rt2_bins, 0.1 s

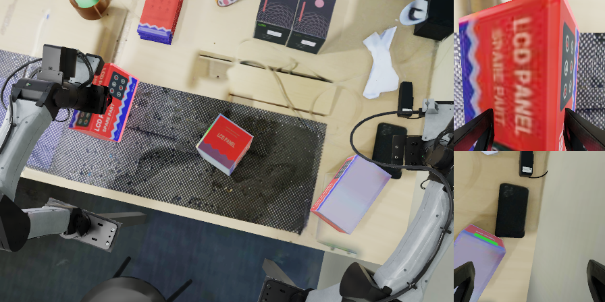R 425 -401 262, 34 -21 -92, 25 -92 30, 98. L 328 355 117, 31 -4 -95, 10 -99 7, 60. Camera 171 -45 1035, 14 5 -99, 33 -94 0

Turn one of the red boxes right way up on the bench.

0 128 128 128 128 128 128 0 128 134 127 118 126 128 99
